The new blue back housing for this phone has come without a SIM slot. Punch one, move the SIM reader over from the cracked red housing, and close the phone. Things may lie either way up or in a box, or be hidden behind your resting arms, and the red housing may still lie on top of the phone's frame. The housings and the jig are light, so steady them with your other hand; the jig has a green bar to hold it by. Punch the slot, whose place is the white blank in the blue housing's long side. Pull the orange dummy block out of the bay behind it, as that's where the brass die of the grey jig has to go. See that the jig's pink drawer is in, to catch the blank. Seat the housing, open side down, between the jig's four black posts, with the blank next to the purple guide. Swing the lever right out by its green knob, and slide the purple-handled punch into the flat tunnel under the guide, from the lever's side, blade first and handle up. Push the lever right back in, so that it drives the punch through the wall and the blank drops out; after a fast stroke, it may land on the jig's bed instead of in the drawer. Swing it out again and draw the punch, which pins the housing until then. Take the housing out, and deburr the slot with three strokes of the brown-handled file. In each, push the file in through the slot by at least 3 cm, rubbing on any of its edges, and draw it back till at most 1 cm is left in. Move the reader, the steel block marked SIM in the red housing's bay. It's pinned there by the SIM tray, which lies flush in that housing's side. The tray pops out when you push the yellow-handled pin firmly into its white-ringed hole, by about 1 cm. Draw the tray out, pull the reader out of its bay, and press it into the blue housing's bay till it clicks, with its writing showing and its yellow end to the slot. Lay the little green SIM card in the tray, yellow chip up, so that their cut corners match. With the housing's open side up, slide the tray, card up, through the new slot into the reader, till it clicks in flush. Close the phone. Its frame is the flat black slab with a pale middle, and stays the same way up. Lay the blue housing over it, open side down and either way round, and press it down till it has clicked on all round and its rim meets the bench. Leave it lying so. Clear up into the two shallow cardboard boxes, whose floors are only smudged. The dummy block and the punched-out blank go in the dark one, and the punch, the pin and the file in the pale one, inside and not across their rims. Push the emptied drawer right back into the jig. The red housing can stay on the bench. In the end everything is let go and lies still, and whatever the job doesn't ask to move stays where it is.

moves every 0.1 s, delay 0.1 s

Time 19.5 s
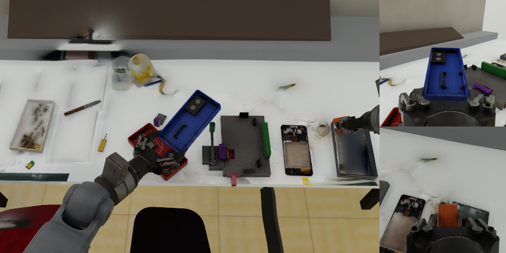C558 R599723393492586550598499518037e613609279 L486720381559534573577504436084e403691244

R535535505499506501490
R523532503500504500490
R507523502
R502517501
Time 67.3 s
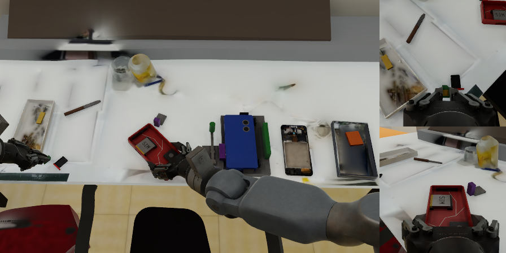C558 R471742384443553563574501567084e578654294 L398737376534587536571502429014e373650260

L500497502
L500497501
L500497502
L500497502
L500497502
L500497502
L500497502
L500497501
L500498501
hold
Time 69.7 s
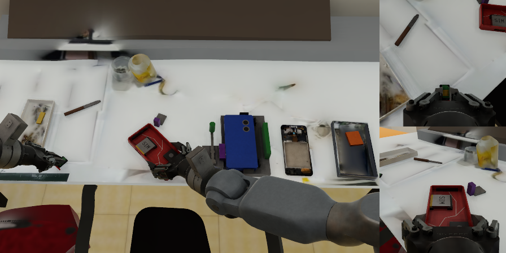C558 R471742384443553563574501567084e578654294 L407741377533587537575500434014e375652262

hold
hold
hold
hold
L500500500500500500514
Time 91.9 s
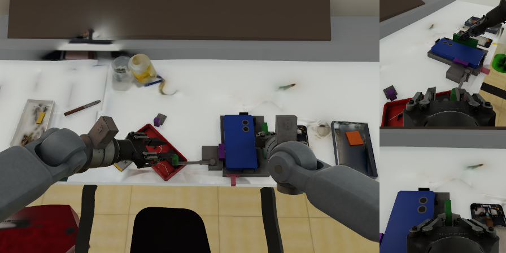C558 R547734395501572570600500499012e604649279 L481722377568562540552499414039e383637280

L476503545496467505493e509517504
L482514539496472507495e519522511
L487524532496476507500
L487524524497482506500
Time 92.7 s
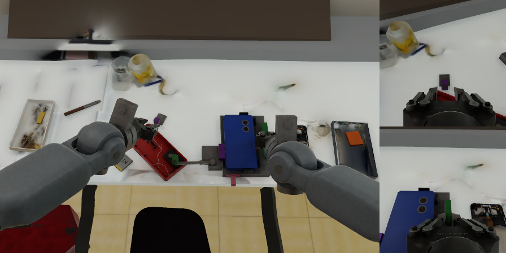C558 R547734395501572570600500499012e604649279 L468730400527572564590505457033e393646286

hold
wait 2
L503508507499499498500
L507516514498497496500
L506517515498497497500
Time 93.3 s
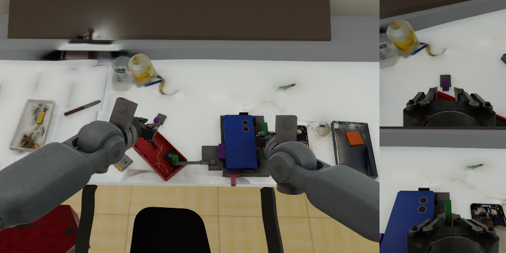C558 R547734395501572570600500499012e604649279 L469732402527572564591503458033e395647287

L502514513499498498500
L500510511
L501510508
L502506504
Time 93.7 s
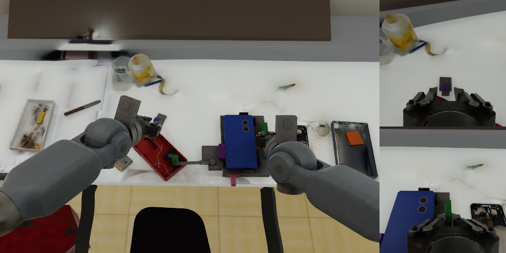C558 R547734395501572570600500499012e604649279 L471737407528572564592500460033e401650289

L501503501
L500500500500500500467
L501500500500500500467
L501500500500500500478
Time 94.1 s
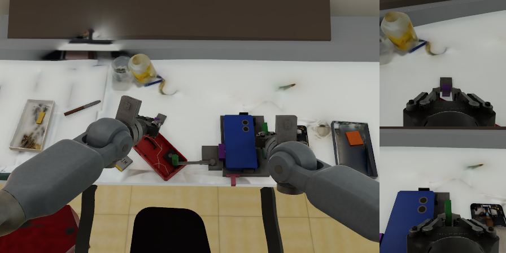C558 R547734395501572570600500499012e604649279 L471739408527572564592500461019e402651290

L501500500500500500485
L501500500500500500485
L501500500500500500485
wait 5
L500488500
L500477500
L511474493501510500490
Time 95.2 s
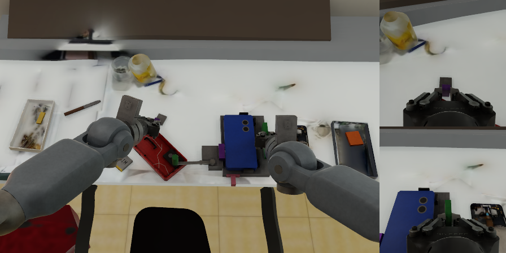C558 R547734395501572570600500499012e604649279 L471737407527573563592500461016e401649290

L522479484501520500490
L530489473500528501490
L534490470500533501490
L534491469500534500490
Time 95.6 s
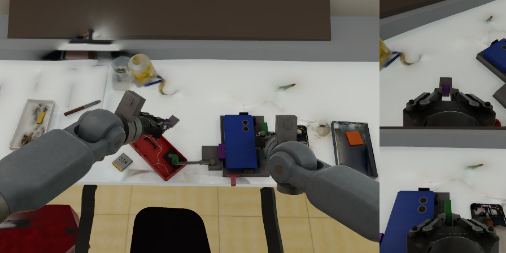C558 R547734395501572570600500499012e604649279 L482730398546572552575500434016e398643291

L532491471500533501490
L533493472500532501490
L533492473500532501490
L524497479500526501490
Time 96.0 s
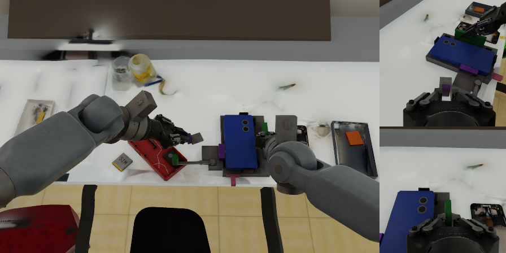C558 R547734395501572570600500499012e604649279 L497727384565573523534500406016e403637296

L518500486500520501490
L508509494500510501490
L503515501
L498513501
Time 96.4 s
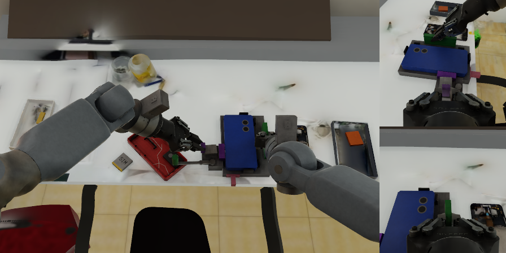C558 R547734395501572570600500499012e604649279 L504728378568573507511500401016e413636301

L499506499
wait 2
L501501501
L502504501
L504504500
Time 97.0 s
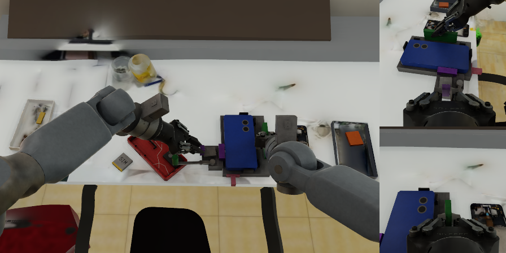C558 R547734395501572570600500499012e604649279 L504731378568573507511500401016e414638301

L506503500
L505501499
L504501498
L502501496
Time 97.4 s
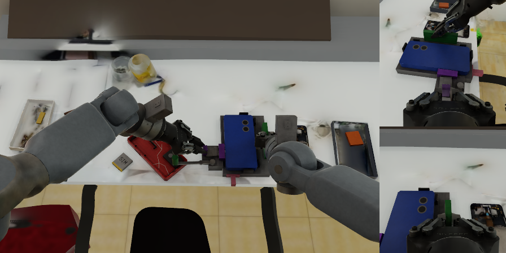C558 R547734395501572570600500499012e604649279 L506732378568573508511500401016e415638301

L501501496
L501501497500501500490
L502501499500503500490
L503501500499506500490
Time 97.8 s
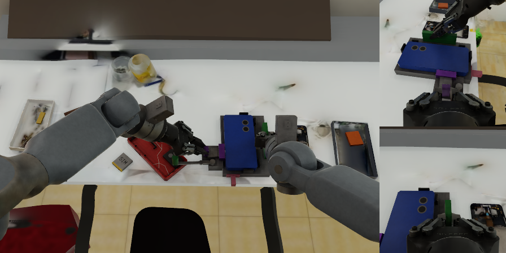C558 R547734395501572570600500499012e604649279 L507732378568573507510500401016e416638301

L504501501499506500490
L505502502500506499490
L506501503500506498490
L504501502500503499490
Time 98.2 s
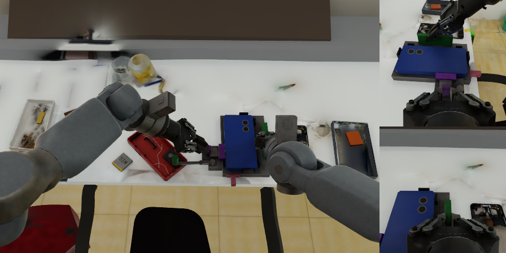C558 R547734395501572570600500499012e604649279 L509732378569573501502500400016e422639303

L503501501
hold
hold
hold
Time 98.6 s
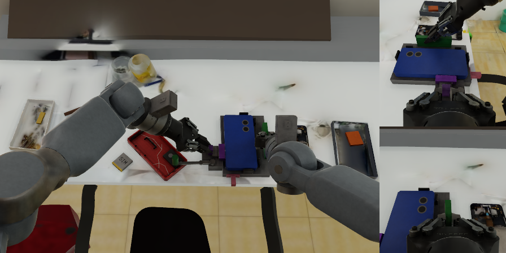C558 R547734395501572570600500499012e604649279 L510732379569572500500500400016e425640303

hold
L500501500500500500514
L500501500500500500511
L500500500500500500509
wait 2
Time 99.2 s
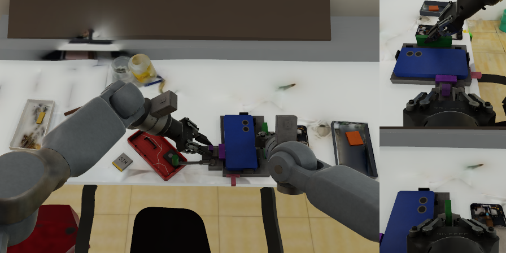C558 R547734395501572570600500499012e604649279 L510732379569572500500500400025e424640303

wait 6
L496484499
L493469498500499499500
L469472491501489496500
L450487479501481493500
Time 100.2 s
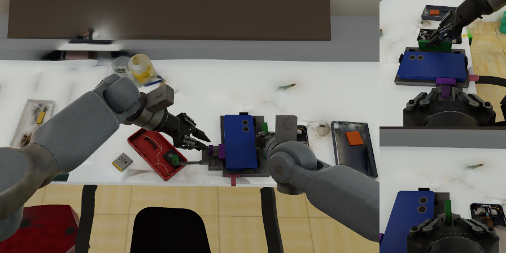C558 R547734395501572570600500499012e604649279 L507725379570571504504501400025e416637301

L441499467500480492515
L455497465501482491515e431511441
L469497472501487493511e453512453
L477499479500491495500
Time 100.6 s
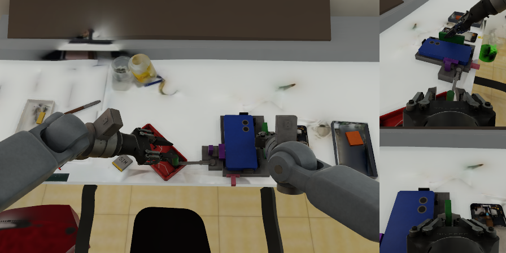C558 R547734395501572570600500499012e604649279 L483723372572564526533501406038e386636283

L494498489500496497500
L497500496
L502500499
hold
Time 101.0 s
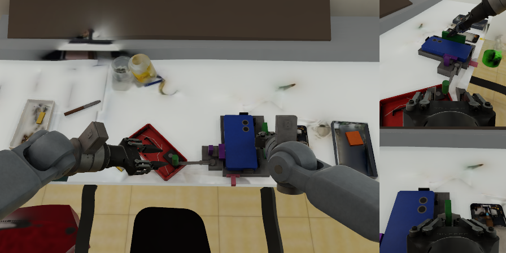C558 R547734395501572570600500499012e604649279 L479722368573562530538500408039e380637276

hold
L507508502
L513516505
L515518505
L510516505
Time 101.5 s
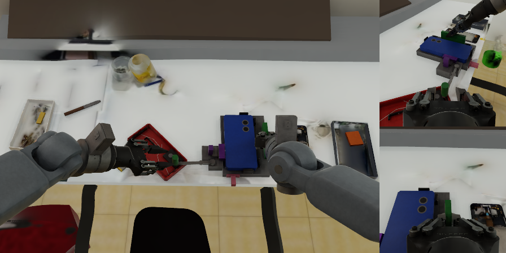C558 R547734395501572570600500499012e604649279 L483725369573561530538500408039e382639278

L507512505
L507510504
L503506503
L500504501
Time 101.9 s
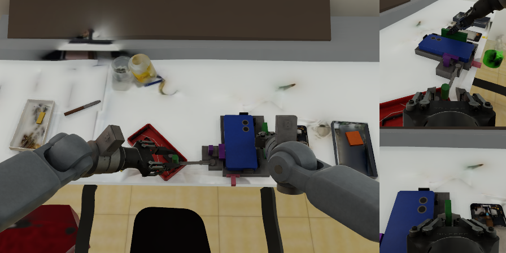C558 R547734395501572570600500499012e604649279 L486729371573561530538500408039e385642281

L499502501500500500460
L499502500500500500460
L500502499500500500472
L500502499500500500484
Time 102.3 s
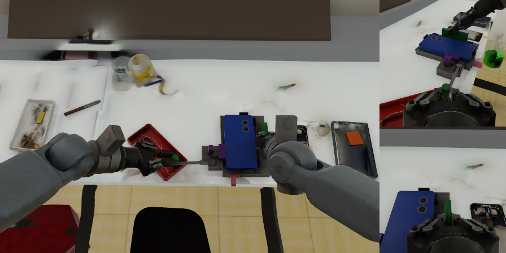C558 R547734395501572570600500499012e604649279 L486729371573561530538500408017e386642281

L500502499500500500484
L500502499499500500484
L500502499
L500502499
L500502498
L500502498
L500502498
L500502498
L500502498
L500501499
L500501499
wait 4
L501501513
L502501526
